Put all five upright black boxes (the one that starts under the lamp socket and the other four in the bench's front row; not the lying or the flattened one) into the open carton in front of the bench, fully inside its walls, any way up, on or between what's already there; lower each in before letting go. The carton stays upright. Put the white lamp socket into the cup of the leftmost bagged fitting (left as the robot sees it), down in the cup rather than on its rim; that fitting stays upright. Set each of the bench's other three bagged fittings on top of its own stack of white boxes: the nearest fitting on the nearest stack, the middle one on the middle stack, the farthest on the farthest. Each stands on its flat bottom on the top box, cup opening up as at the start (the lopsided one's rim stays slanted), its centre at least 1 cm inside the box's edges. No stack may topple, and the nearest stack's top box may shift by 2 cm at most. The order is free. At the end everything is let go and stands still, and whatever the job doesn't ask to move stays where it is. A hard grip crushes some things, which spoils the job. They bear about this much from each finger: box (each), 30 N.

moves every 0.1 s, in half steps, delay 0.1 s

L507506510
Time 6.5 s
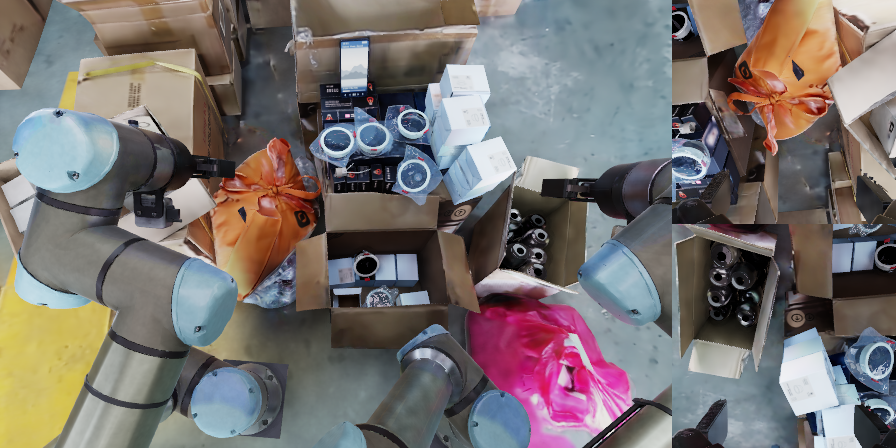C567 R599640325507587548400503508088 L441641334504587549400500508088

L530522541496494499500
L564550583494490498500
L602580618490484497500
L632608635491480499500
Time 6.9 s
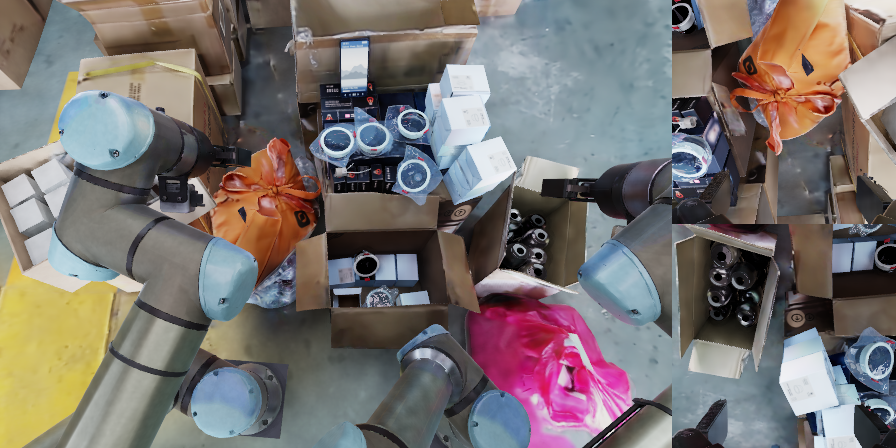C567 R599640325507587548400503508088 L448646344503588547400501503088

L658636636488478499500
L673654622493476500500
L675670599494478501500
L667668573496478502500
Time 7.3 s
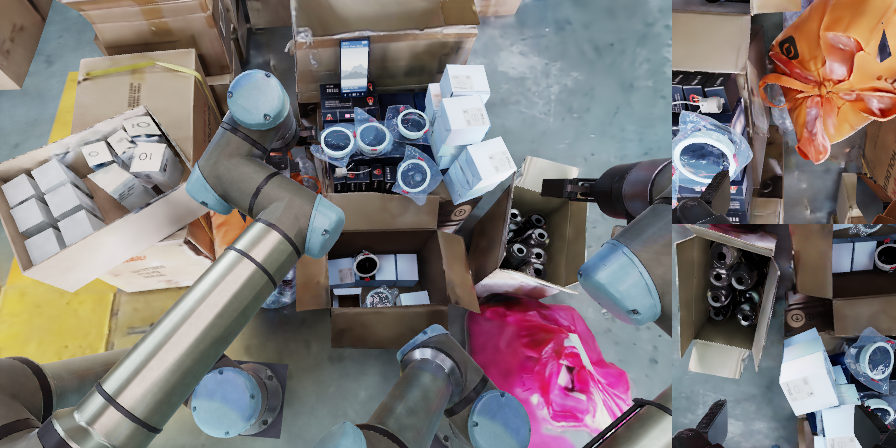C567 R599640325507587548400503508088 L477671367497591542401502489088

L643656549498482503500
L612626526499486502500
L571580514500492503500
L531538505
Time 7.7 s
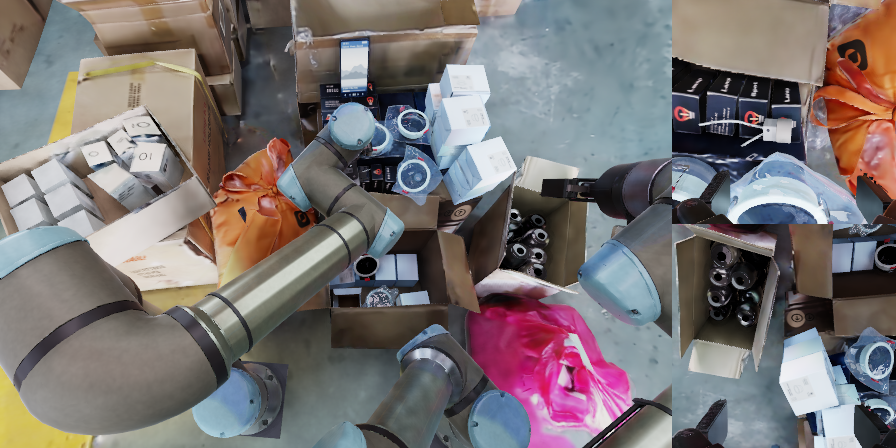C567 R599640325507587548400503508088 L501697376492591540402500479088

L508508503
hold
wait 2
L499520504503500500500
L499562514507502500500
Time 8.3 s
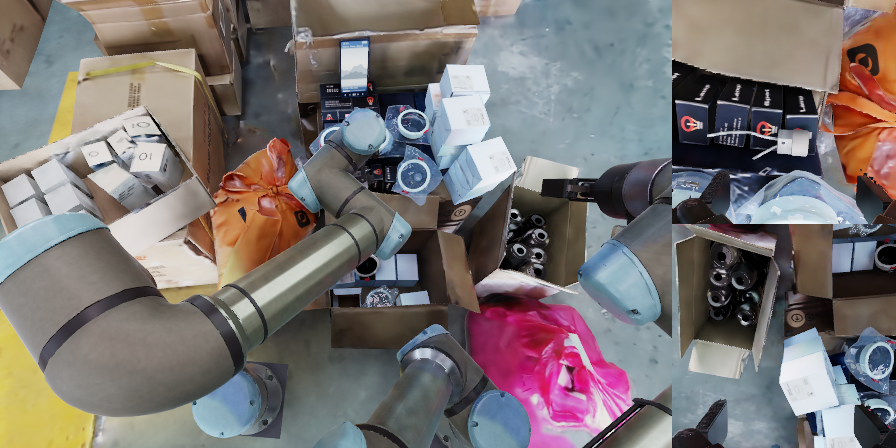C567 R599640325507587548400503508088 L504700376491591540402500478088

L493600520513502502500
L491594516510502503500
L493550507506500502500
L499514502
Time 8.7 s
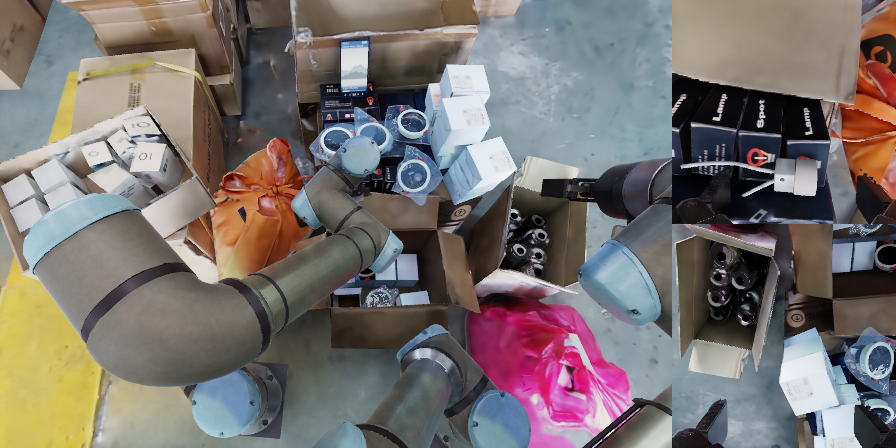C567 R599640325507587548400503508088 L503714379490588546402500479088

hold
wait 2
L502496494
L504492488
L504490488500500500460
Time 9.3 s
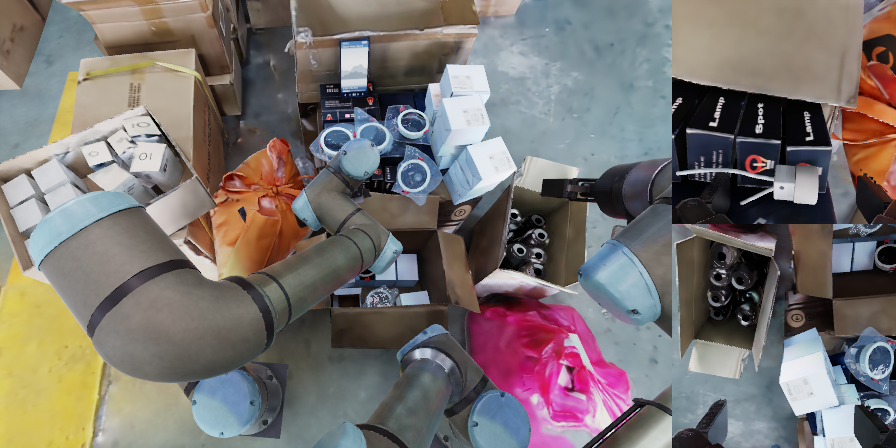C567 R599640325507587548400503508088 L503715379490588546402500479088

L503492492500500500460
L502494497500500500460
L501496498500500500460
L500496500500500500460
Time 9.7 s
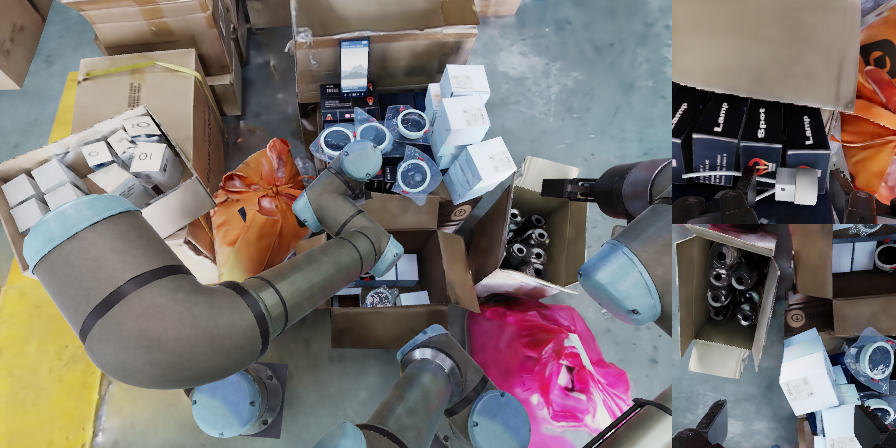C567 R599640325507587548400503508088 L503714378490589545402500479051

L500496500500500500460
L502496501501500498465
L502496501501500498471
L501490496500500500471
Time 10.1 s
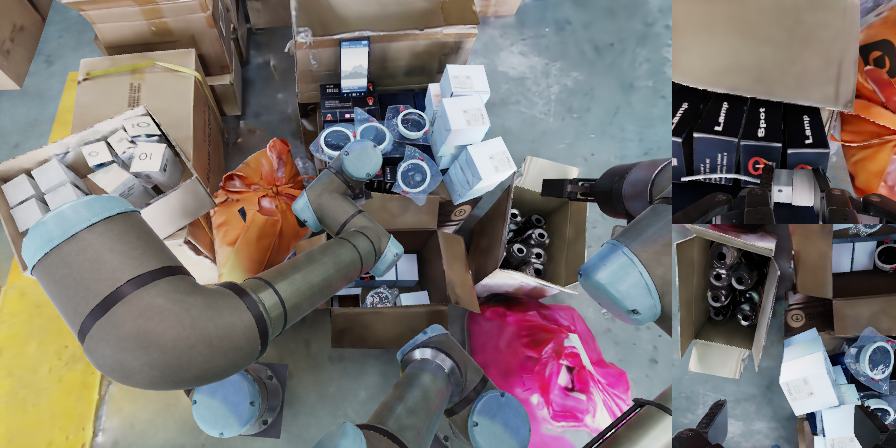C567 R599640325507587548400503508088 L504714378490588546402500479029

L500486490500500500471
L502474484
L502468480
L500446473
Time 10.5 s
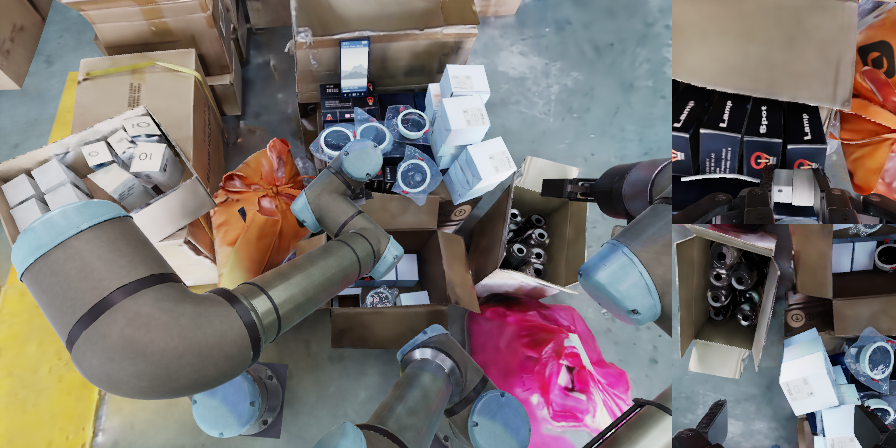C567 R599640325507587548400503508088 L504711376490588546402500479029

L500430473497500500490
L500408483485500497490
L499404494470500493490
L491404523461500492490
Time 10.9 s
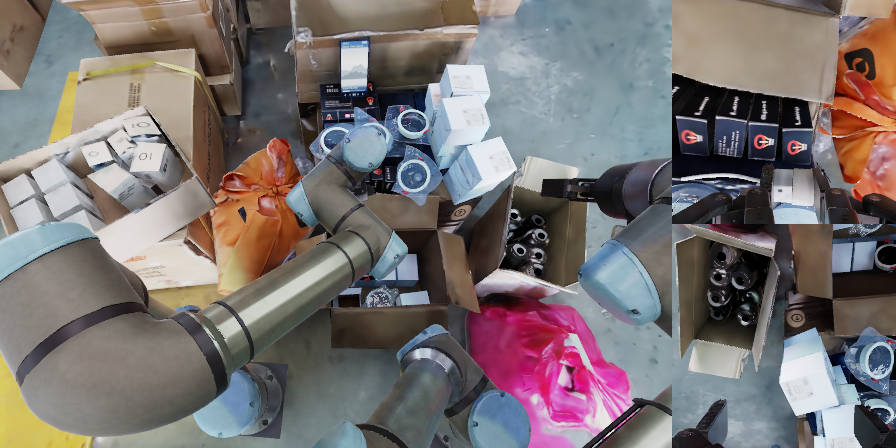C567 R599640325507587548400503508088 L504697372491591541402500479029

L485416541461500492490
L482432559464500491490
L481444560466498493490
L483460554470500493490
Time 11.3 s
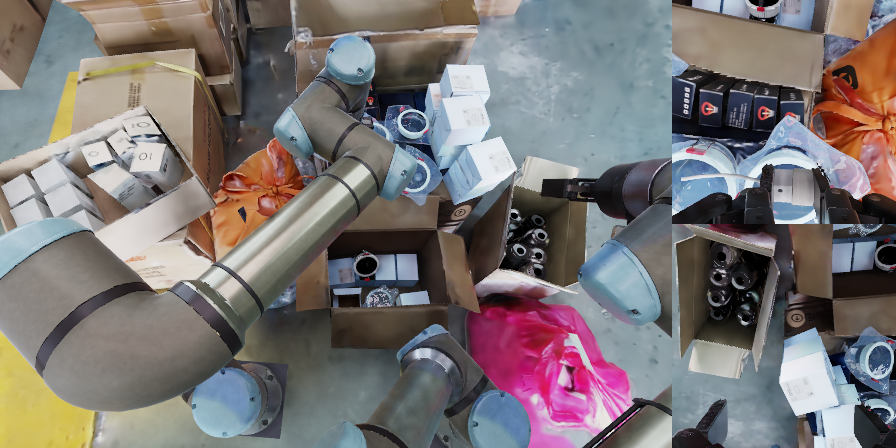C567 R599640325507587548400503508088 L501682379496598518402500479029

L486468547476500495490
L491484526487500498490
L496494512
hold
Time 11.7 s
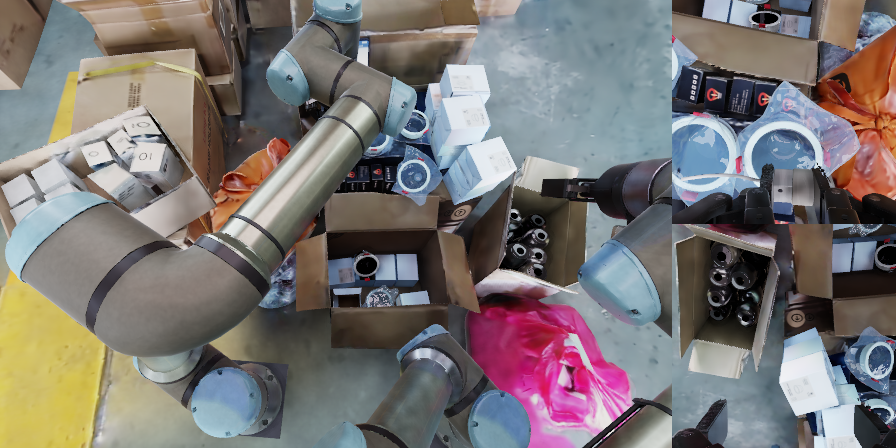C567 R599640325507587548400503508088 L499677386499600505402500478029

hold
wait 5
L504540508
L508612520
L506642522
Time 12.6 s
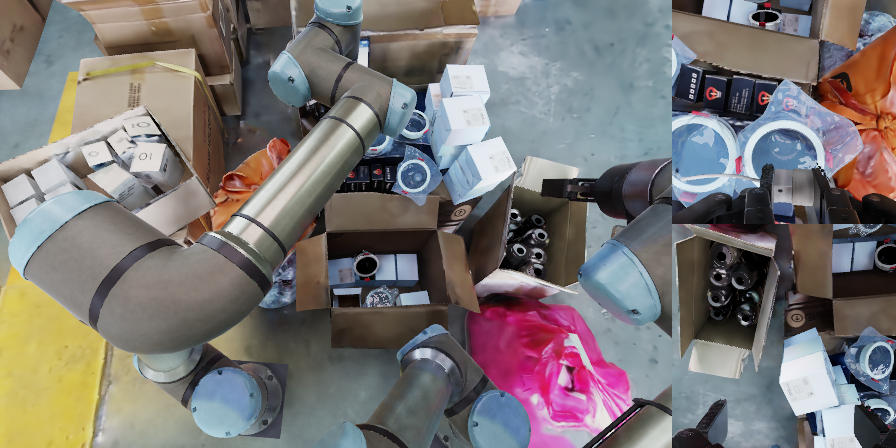C567 R599640325507587548400503508088 L500681387499600505402500478029

L501594513
L499528502
hold
hold
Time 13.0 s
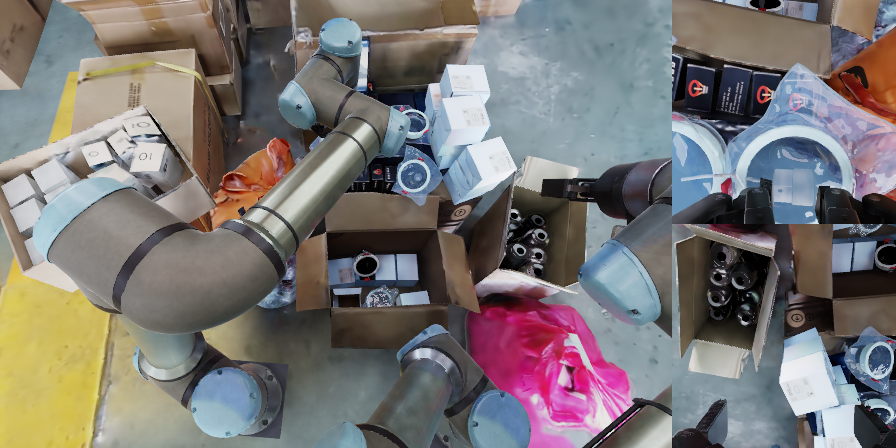C567 R599640325507587548400503508088 L500696390499600505402500478029

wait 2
L500500500500500500514
L500498500500500500506
L500498500500500500506
hold
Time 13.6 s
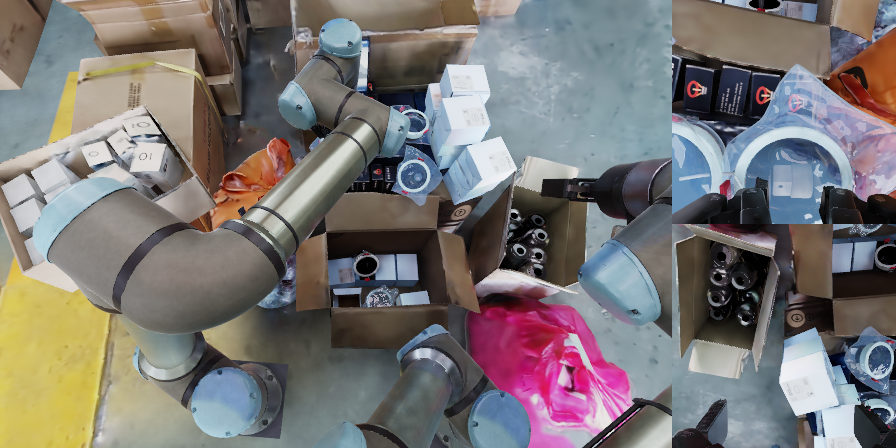C567 R599640325507587548400503508088 L500696389498600505402499478034

L500488500
L500480500
L500464500501500498509
L500456500500500500509
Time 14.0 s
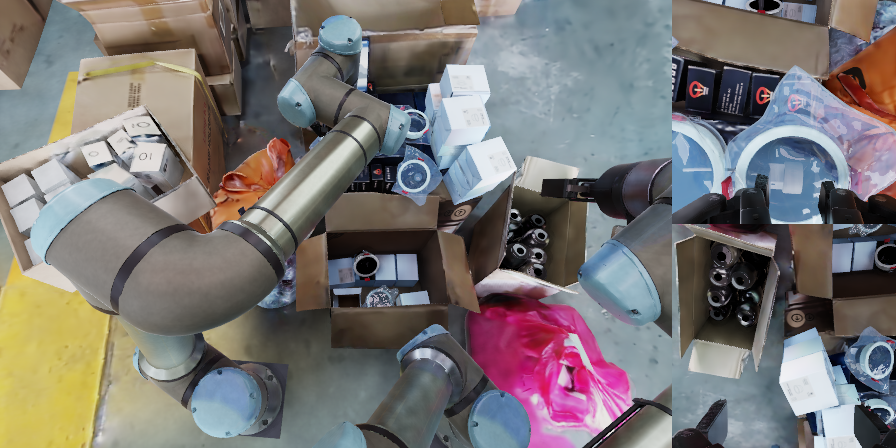C567 R599640325507587548400503508088 L500694389498600505402500478035

L501446488504500501508
L502444477506500502500
L503454468512498501500
L503466468510498503500
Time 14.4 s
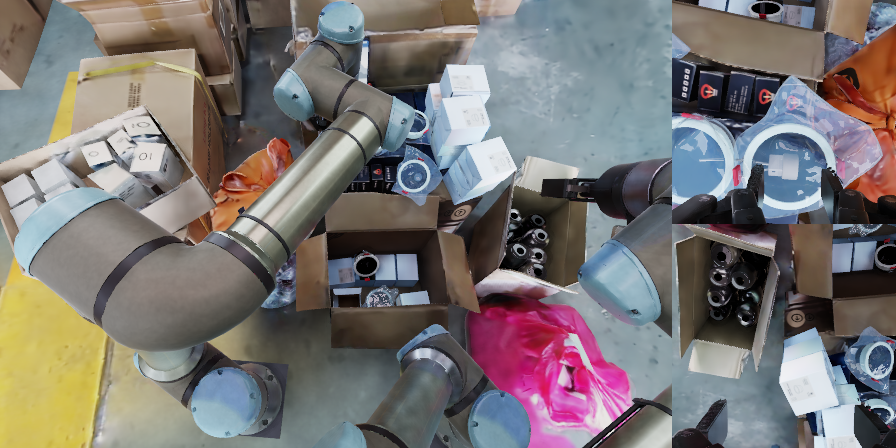C567 R599640325507587548400503508088 L500684387498600508402500478043

L502486480509500501500
L503494490
hold
hold
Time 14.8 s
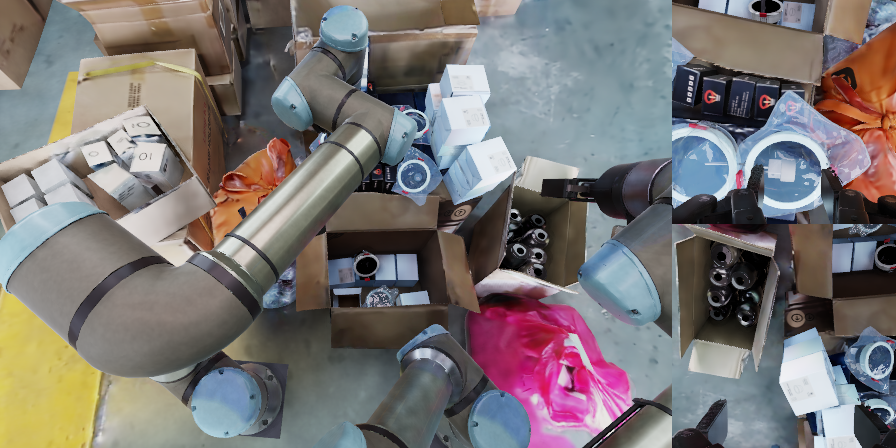C567 R599640325507587548400503508088 L501681383497599513402500478043

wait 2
L501508496502500501500
L506524485508500503500
L512546469514500505500
L514564453520500507500
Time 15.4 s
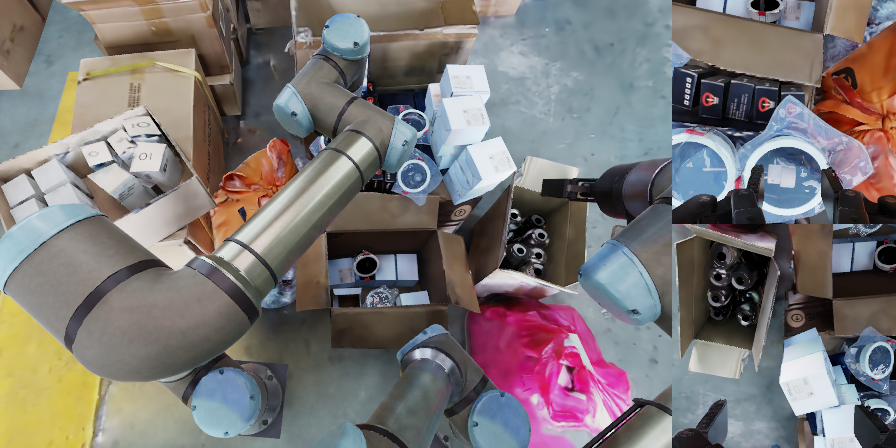C567 R599640325507587548400503508088 L501684382496599515402500478043

L511572444523498506500
L503572438525498506500
L499566440524498505500
L495554449520500502500
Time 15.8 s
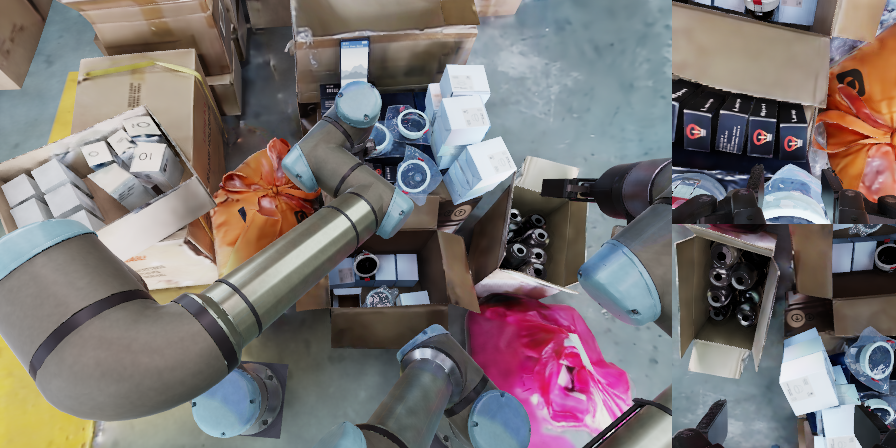C567 R599640325507587548400503508088 L503697372492595529403499477043

L495534466513500502500
L496514485507500500500
hold
hold
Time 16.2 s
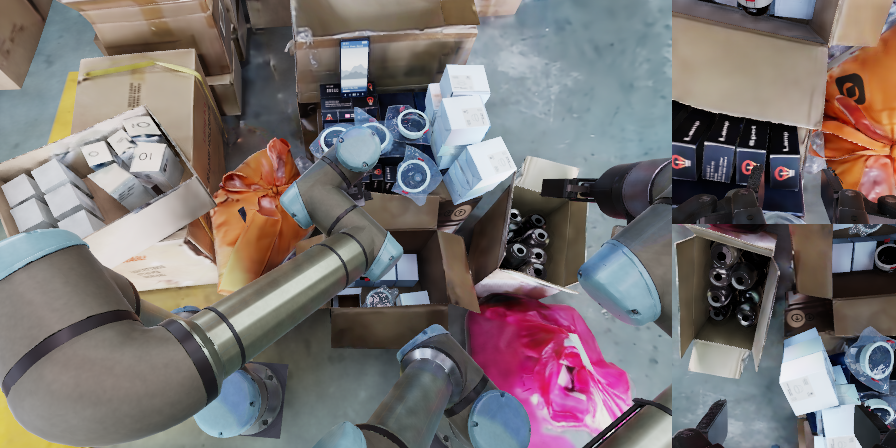C567 R599640325507587548400503508088 L502702366491593537403500477043

hold
hold
L502522501
L503574500
L502618497
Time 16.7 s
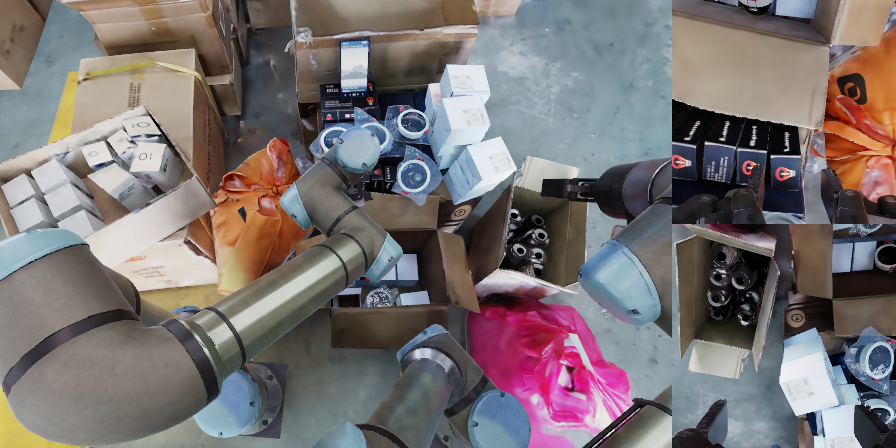C567 R599640325507587548400503508088 L502704366492593537403500477043

L499612494
L498560496
L498518499
hold
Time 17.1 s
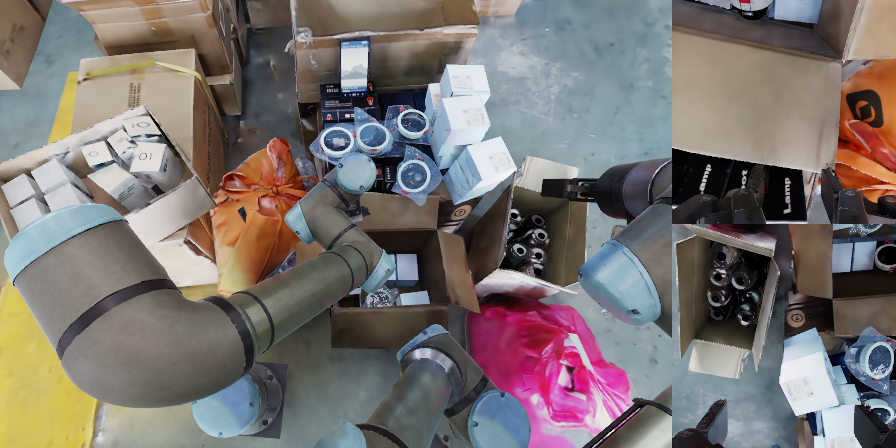C567 R599640325507587548400503508088 L502720365491593537403500477043

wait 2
L493502500
L488502499
L488500499
L490498500
L489498502
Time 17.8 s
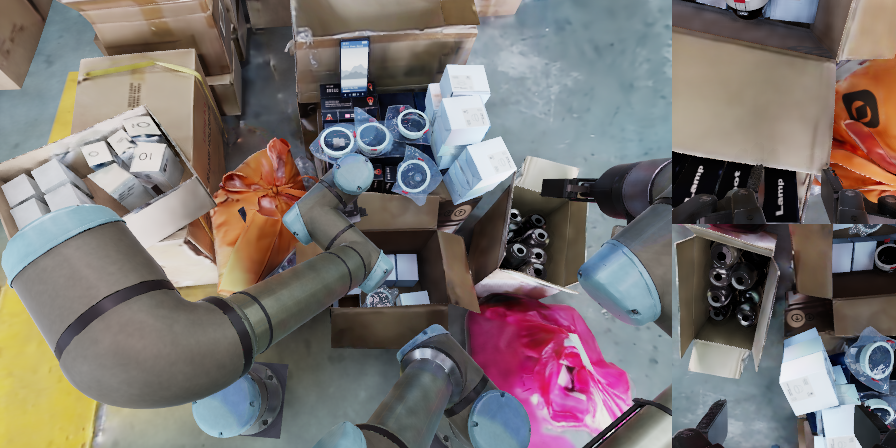C567 R599640325507587548400503508088 L501720365491593537403500477043

L489500502
L494500505
L497500508
L497498510
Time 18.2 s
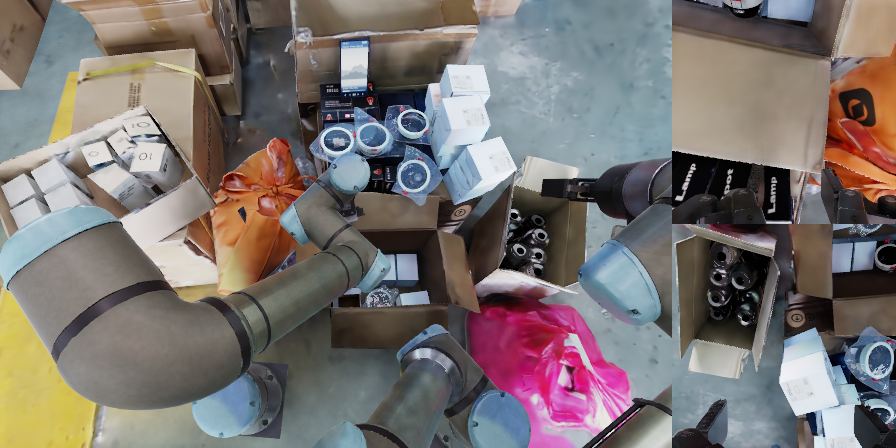C567 R599640325507587548400503508088 L499721366491593537403500477043

L499498509
L499498509
L498500506
L501500506
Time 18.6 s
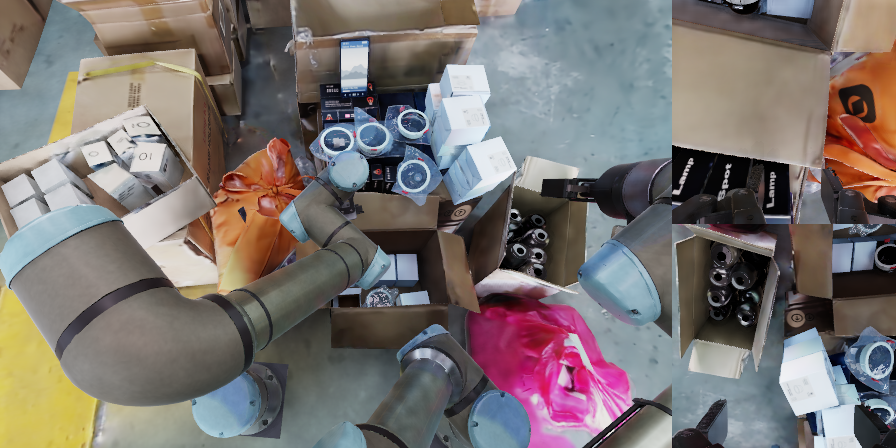C567 R599640325507587548400503508088 L499721367491593537403500477043

L505500504
L508498503
L508498503
L506500502
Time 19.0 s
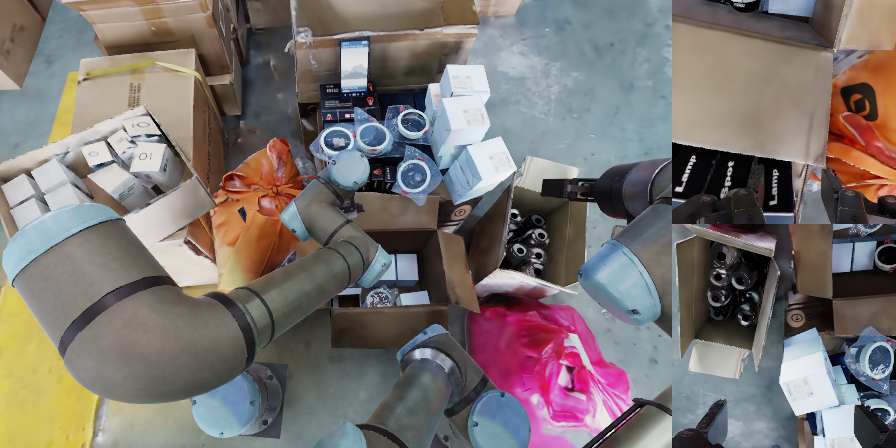C567 R599640325507587548400503508088 L499720368491593537403500477043

L506500502
L506498502
L506498502
L506500502
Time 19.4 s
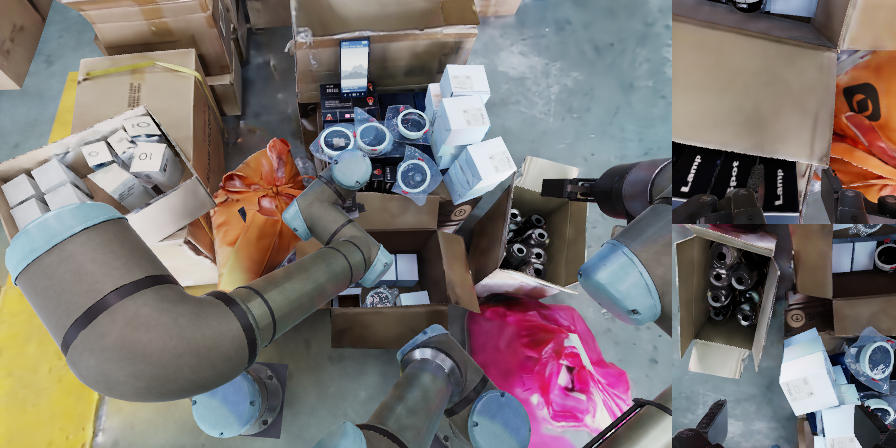C567 R599640325507587548400503508088 L500720368491593537403500477043

L508500503
L505498504
hold
hold
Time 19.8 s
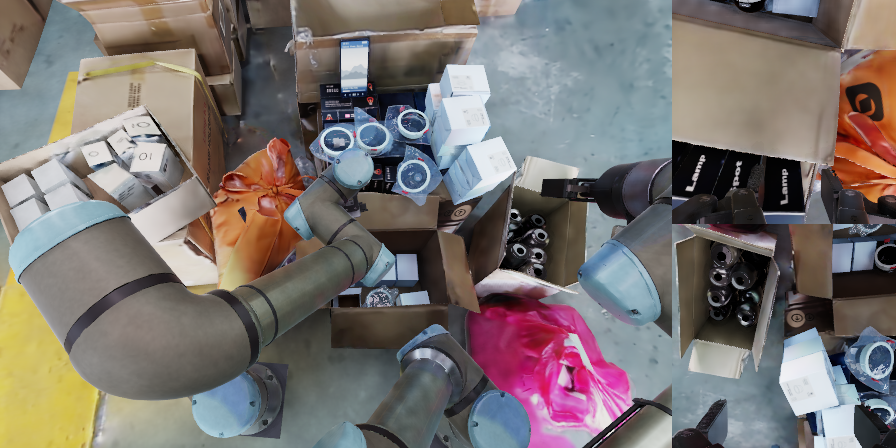C567 R599640325507587548400503508088 L501720368491593537403500477043

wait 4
L502500504
L501500506
L499500509
L491500506
L486500505
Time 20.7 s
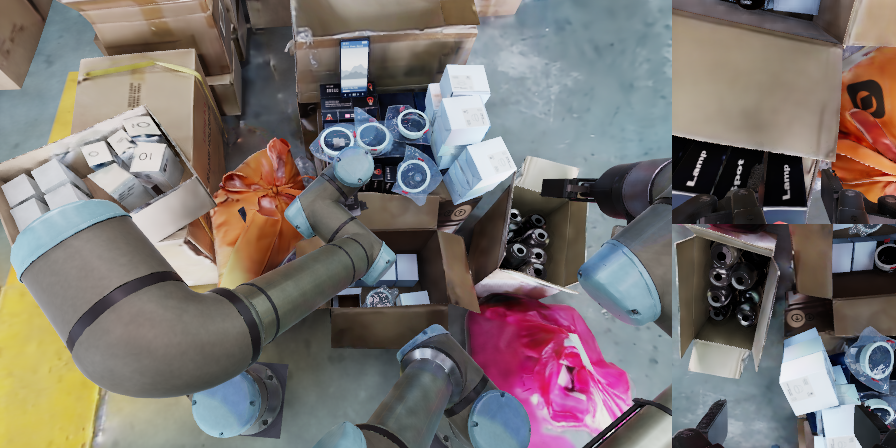C567 R599640325507587548400503508088 L501720369491593537403500477043

L483502503
L482500502
L485504511
L489506522
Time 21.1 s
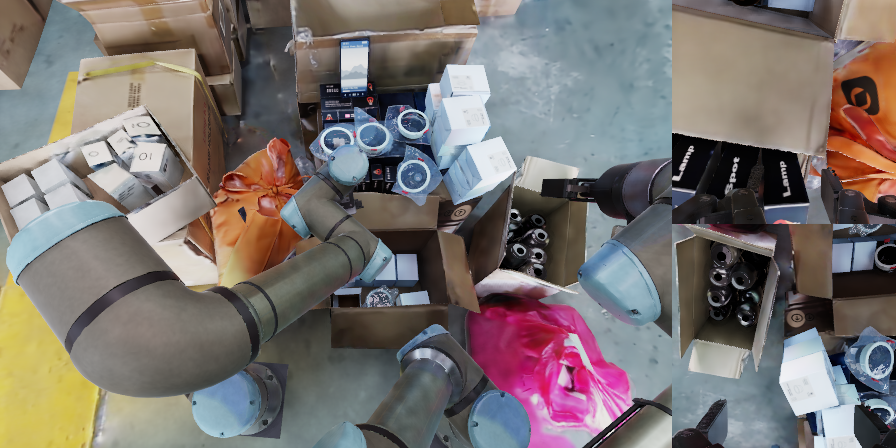C567 R599640325507587548400503508088 L498720370491593537403500477043

L494508523
L495508524
L494508525
L495506524
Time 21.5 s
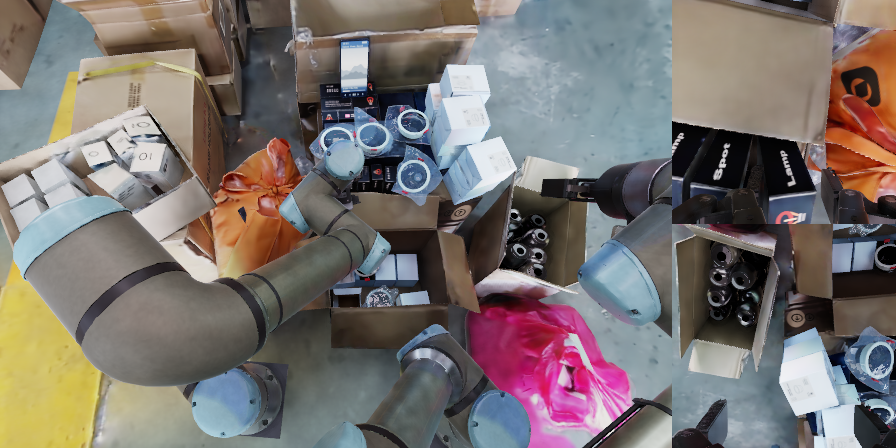C567 R599640325507587548400503508088 L497721374491593537403500477043

L502502511500498500495
L509500504500498500495
L513500502500498500489
L513500502500500500494
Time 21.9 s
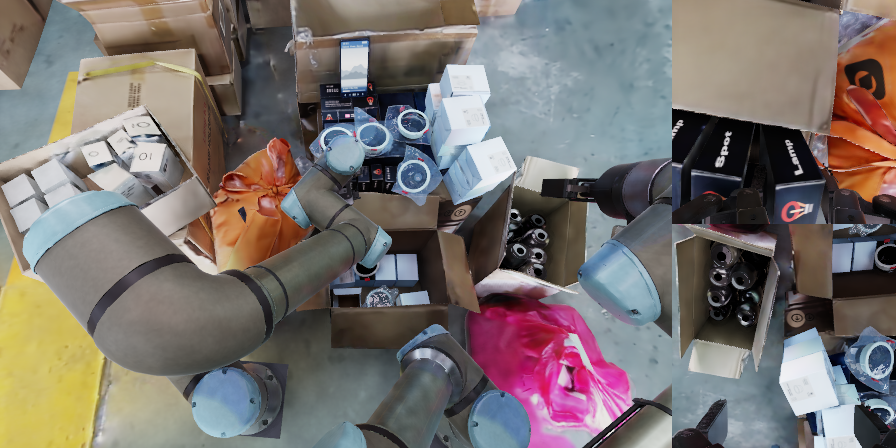C567 R599640325507587548400503508088 L497722376491593537403500476038

L513500502500500500489
L513500502500500500494
L509500501500500500495
L504500501
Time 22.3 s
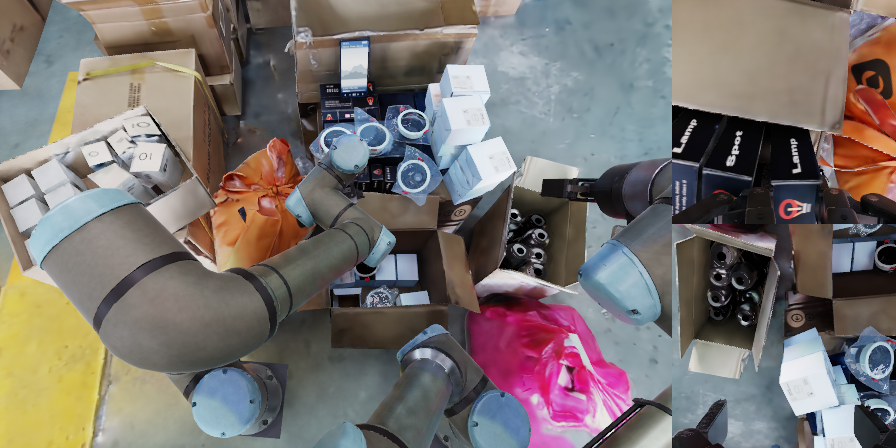C567 R599640325507587548400503508088 L499722377491593537403500476027

L501496498502500501500
L502490497506500502500
L503480492515500503500
L503472492519500504500
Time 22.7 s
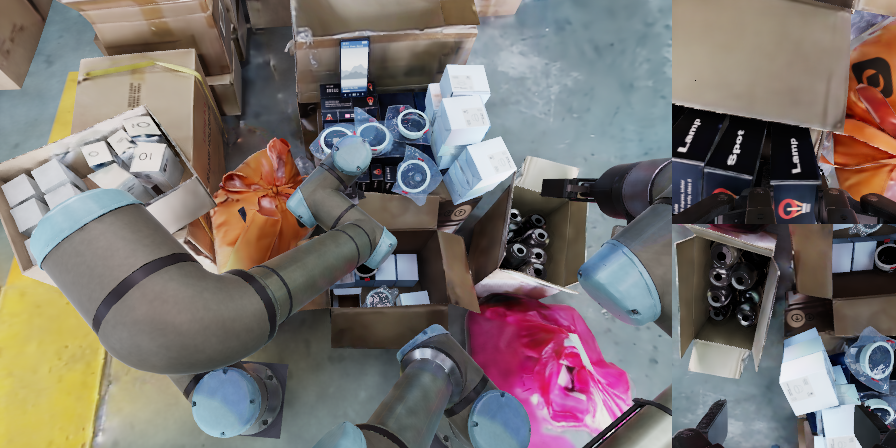C567 R599640325507587548400503508088 L500721377490592539403500476027

L504464488524500505500
L502458487525500506500
L504452481521500505500
L505446479515500503500
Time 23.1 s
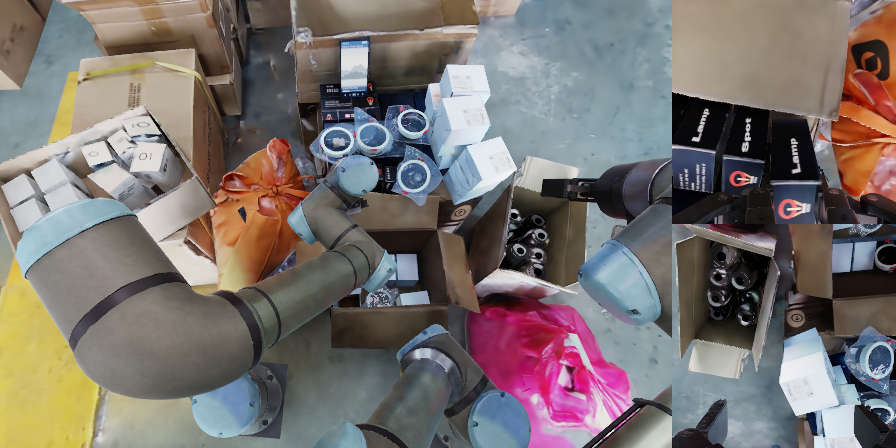C567 R599640325507587548400503508088 L500714375487585552403500476027

L508438469500500500500
L509434460491500499500
L512434452484500496500
L515440449482500494500
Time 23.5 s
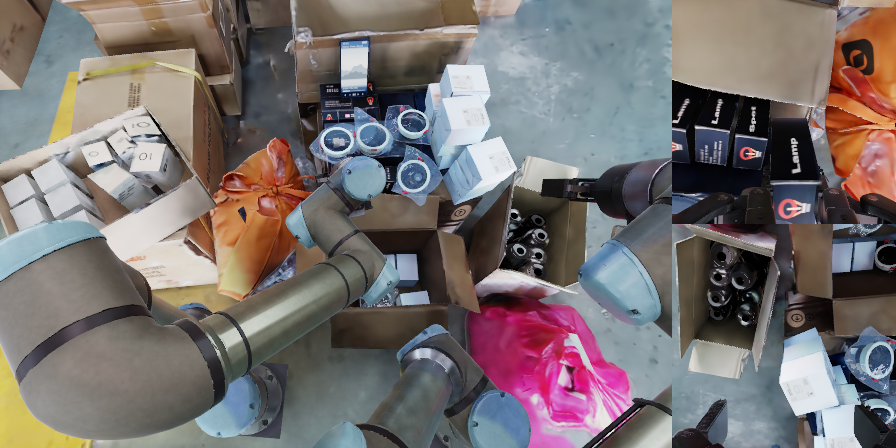C567 R599640325507587548400503508088 L501703369487585552403499476027

L513450455482500494500
L512456462486500495500
L505476479494500498500
L504488491
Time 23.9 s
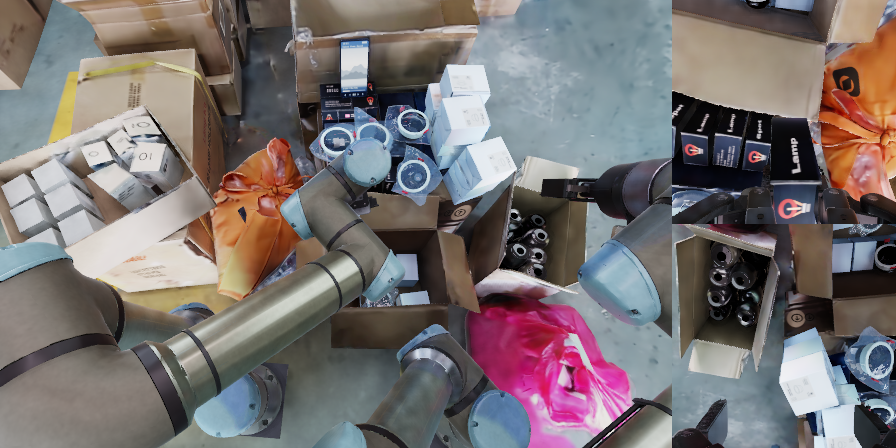C567 R599640325507587548400503508088 L503694361489590543403500476027

L500500500
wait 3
L501502498
L500506493500496497500
L501512488496490495500
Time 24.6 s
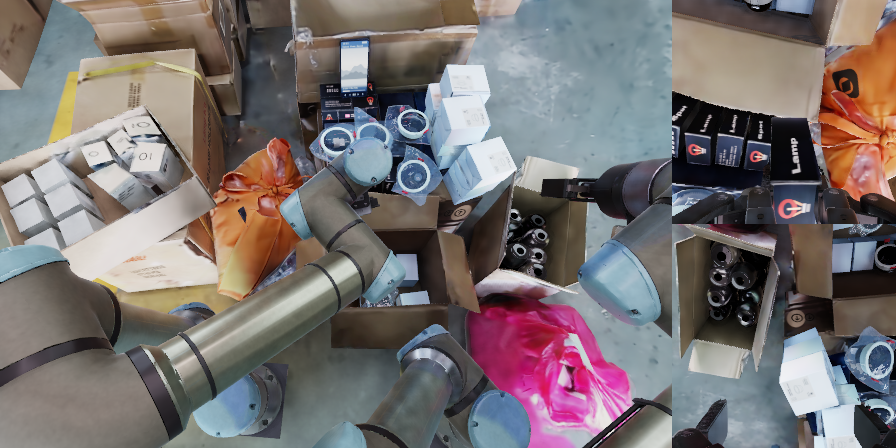C567 R599640325507587548400503508088 L504694361489590543403500476027

L501518481496482492500
L500524476494476491500
L501528468494470491500
L500532463493466490500
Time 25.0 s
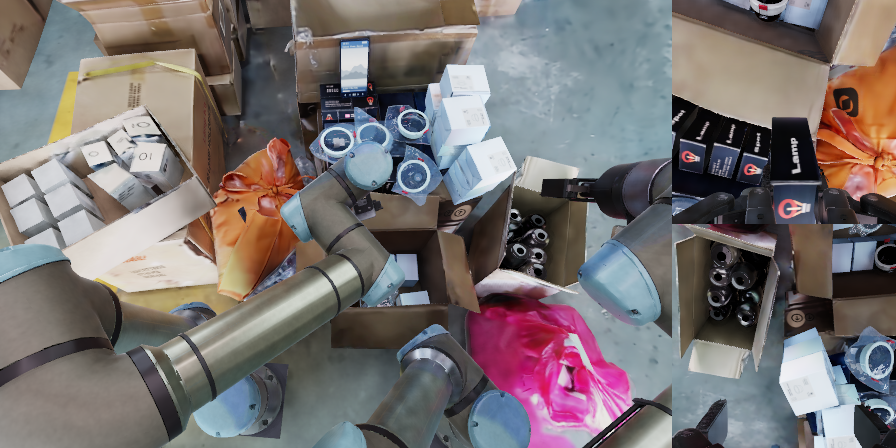C567 R599640325507587548400503508088 L504697357489591539407504465027

L500534458493462490500
L497538456493460490500
L497540453494456491500
L495542449493454493500
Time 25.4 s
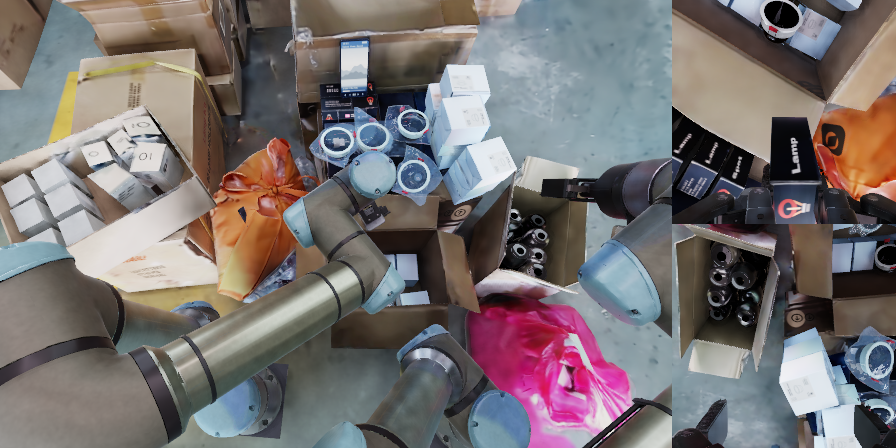C567 R599640325507587548400503508088 L504704350486594532418507443027

L494540446493450493500
L491540447493450493500
L490540446495448494500
L489538447495448496500
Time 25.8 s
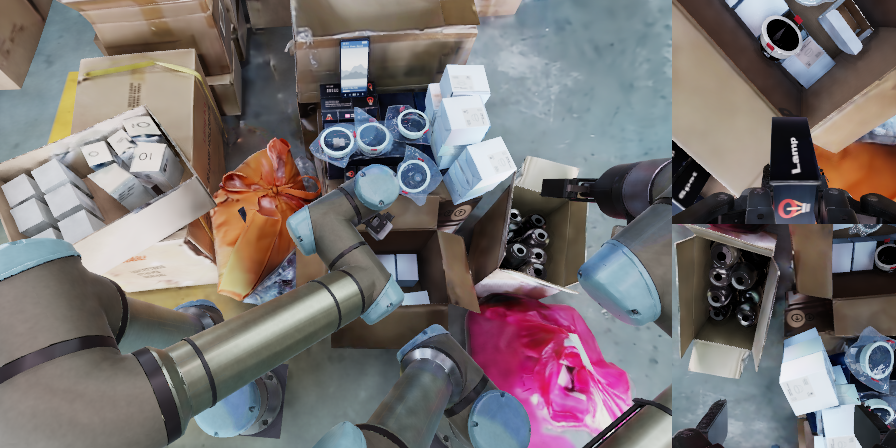C567 R599640325507587548400503508088 L502711340482596523440508420027

L487534446497448498500
L487532449497450500500
L486530451499454502500
L487526456499456502500
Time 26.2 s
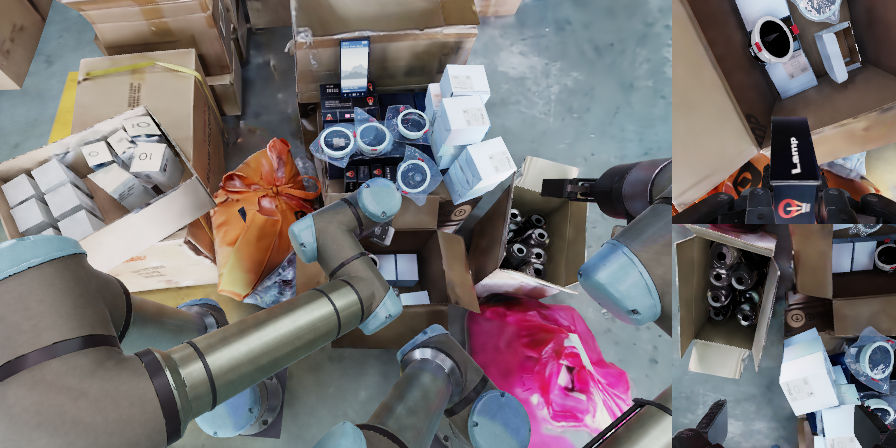C567 R599640325507587548400503508088 L500717331477596515469507405027

L486526458499460502500
L487520463500464503500
L489518467500470503500
L489514475500476503500
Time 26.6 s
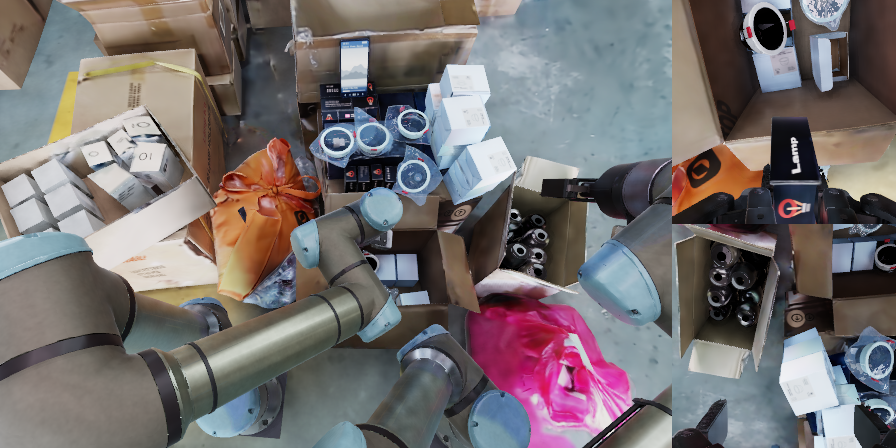C567 R599640325507587548400503508088 L498721324473596508493507400027

L492510480500482503500
L494506488500490503500
L499502494
hold
